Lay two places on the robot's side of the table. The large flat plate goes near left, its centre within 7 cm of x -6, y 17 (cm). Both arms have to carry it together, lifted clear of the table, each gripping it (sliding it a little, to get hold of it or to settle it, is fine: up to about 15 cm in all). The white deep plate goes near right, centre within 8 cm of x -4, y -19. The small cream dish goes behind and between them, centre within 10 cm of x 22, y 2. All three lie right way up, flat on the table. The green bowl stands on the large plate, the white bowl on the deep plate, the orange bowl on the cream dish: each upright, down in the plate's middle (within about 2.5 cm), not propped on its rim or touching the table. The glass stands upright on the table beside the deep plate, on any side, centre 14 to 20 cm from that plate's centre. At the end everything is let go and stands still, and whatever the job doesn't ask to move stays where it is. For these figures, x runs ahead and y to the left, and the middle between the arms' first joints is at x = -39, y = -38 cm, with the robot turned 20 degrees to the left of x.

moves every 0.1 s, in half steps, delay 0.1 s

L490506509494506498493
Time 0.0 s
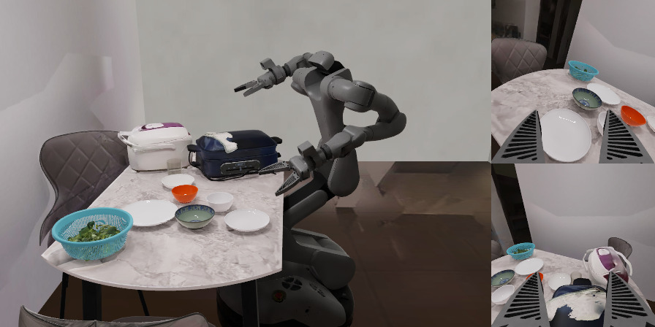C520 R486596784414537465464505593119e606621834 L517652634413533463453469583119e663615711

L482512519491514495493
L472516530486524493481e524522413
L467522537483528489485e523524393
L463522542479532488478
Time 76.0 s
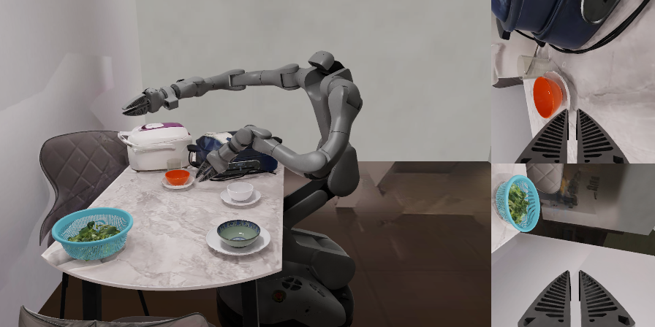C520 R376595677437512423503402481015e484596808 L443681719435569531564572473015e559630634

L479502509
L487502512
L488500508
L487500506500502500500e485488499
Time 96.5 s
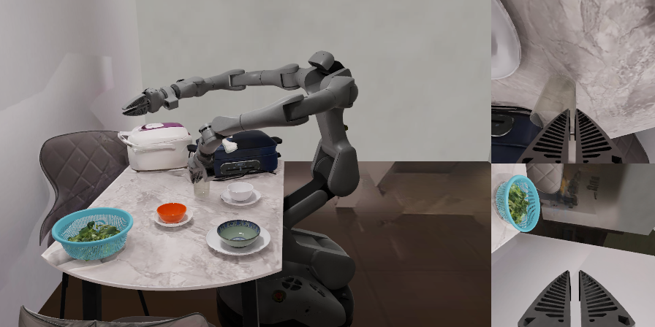C520 R376595677437512423503402481016e484596808 L443680696475578557412506453009e535571628

L503506499500502500514
L502504501500502500512
L502504501
L502504501
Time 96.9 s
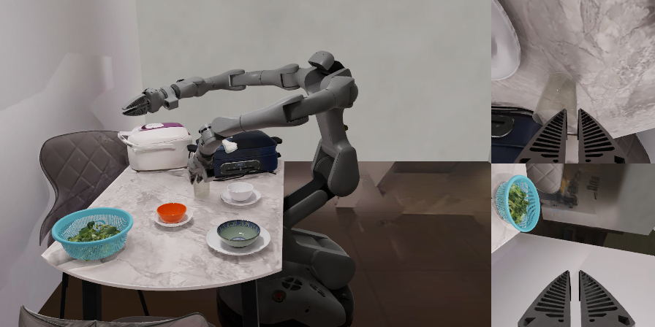C520 R376595677437512423503402481016e484596808 L443680696475578558412506454020e535571628

L503506499
L503504499
hold
hold
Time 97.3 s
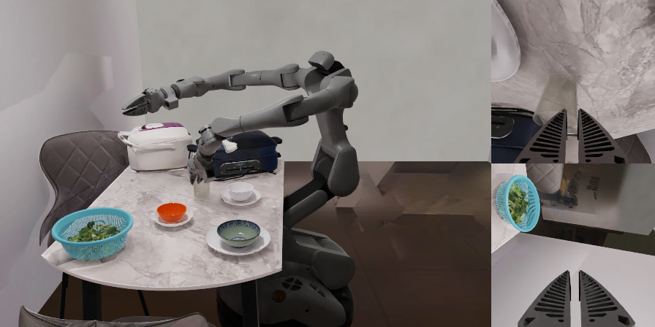C520 R376595677437512423503402481016e484596808 L443681696476578558411506454020e536571628

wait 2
L505484487
L512466474
L513454466
L514452463
L512446468499498502540
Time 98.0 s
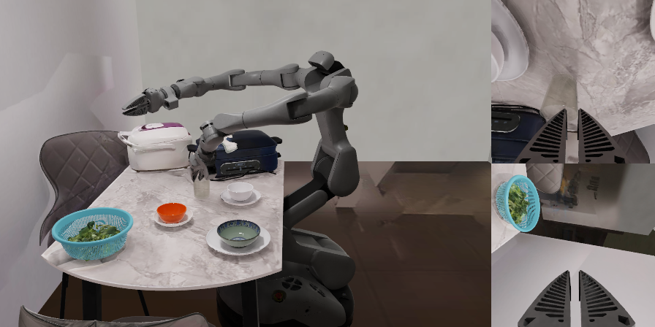C520 R376595677437512423503402481016e484596808 L446675691476578558411506455020e539567625

L508440473499498502540
L504440482500498500532
L502442488500500500514
L503452491500500500507
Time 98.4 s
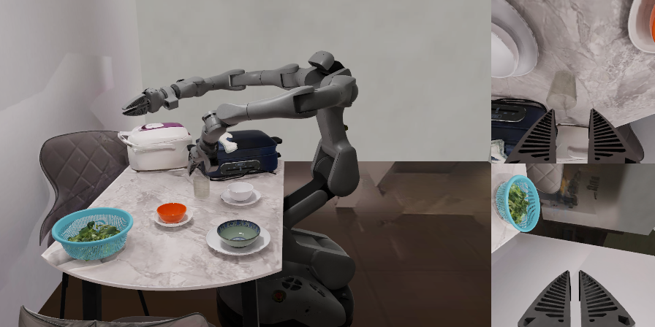C520 R376595677437512423503402481016e484596808 L448664687475578557411506454066e543562621

L501460492
L500476496
L500488500
L501496503
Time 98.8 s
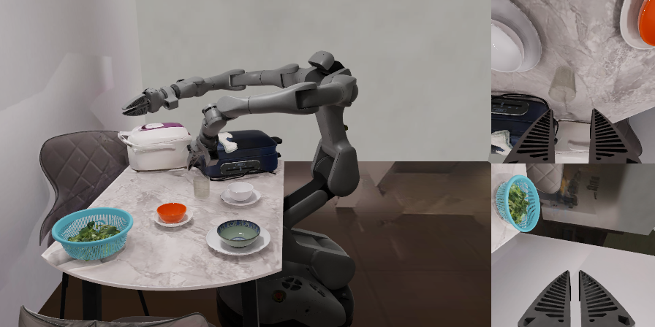C520 R376595677437512423503402481016e484596808 L448659685475578557411505454069e545559621

hold
hold
hold
hold
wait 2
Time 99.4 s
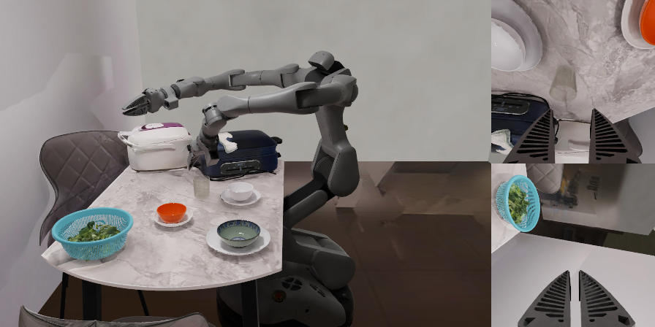C520 R376595677437512423503402481016e484596808 L448658686476578557411506454069e545559621

hold
hold
hold
hold
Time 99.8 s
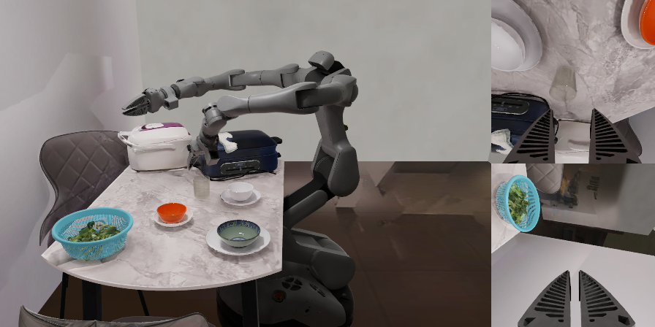C520 R376595677437512423503402481016e484596808 L448658686475578557411506454069e545559621

hold
hold
hold
hold
